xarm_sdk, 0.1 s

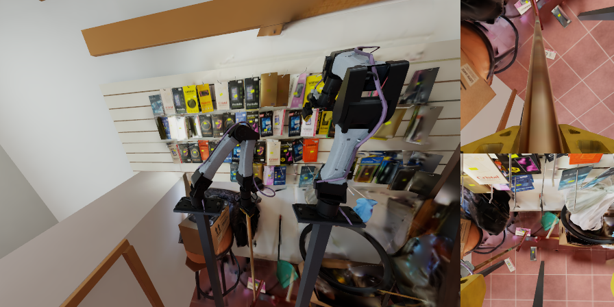R 277 -286 571, 49 2 -87, 2 -100 -1, 82. L 154 49 70, 8 -4 -100, -66 -75 -2, 22. Camera -416 12 672, 91 18 -36, 16 -98 -7
right.set_servo_cartesian([277.3, -286.4, 570.8, -179.3, -29.7, 1.0])
right.set_gripper_position(741)
left.set_servo_cartesian([154.4, 49.2, 69.5, -179.0, -5.0, -41.6])
left.set_gripper_position(197)

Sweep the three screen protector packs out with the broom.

right.set_servo_cartesian([277.3, -286.4, 570.8, -179.3, -29.6, 0.9])
right.set_gripper_position(751)
left.set_servo_cartesian([142.0, 68.6, 64.6, -179.9, -0.5, -40.5])
left.set_gripper_position(0)
